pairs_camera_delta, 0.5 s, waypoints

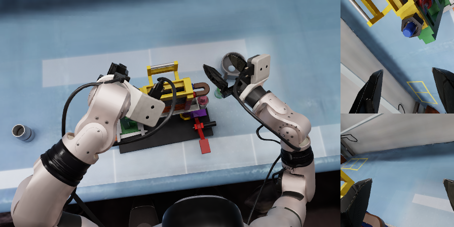R 114 -117 768, -61 -70 38, 76 -36 54, 80. L -109 -55 644, -14 -22 96, -42 89 15, 58. Camera 952, 0 -28 -96

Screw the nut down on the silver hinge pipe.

R: position x=+49 y=+35 z=+24 rotation rx=+0.4 ry=+7.5 rz=-3.2 grip=+1 | L: position x=+3 y=+3 z=+5 rotation rx=+0.5 ry=-13.3 rz=+3.8 grip=-1
